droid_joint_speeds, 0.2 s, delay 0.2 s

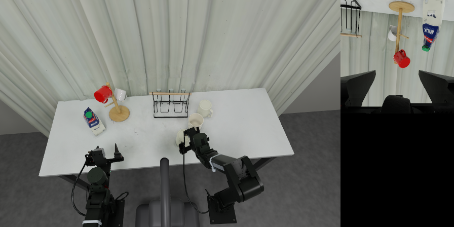R joints 19 88 27 18 -2 -1, 332 -136 123, 67 27 -69, -37 93 1, 83. L joints 0 14 0 7 -4 -4, 257 275 243, 99 6 -15, -8 99 -10, 84. Camera -100 -9 1111, 53 -3 -85, -4 -100 1

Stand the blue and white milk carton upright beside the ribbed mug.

[-0.04, -0.35, -0.16, -0.03, 0.11, 0.03, 0.00, -0.02, 0.67, 0.20, 0.30, -0.26, -0.10, 0.00]
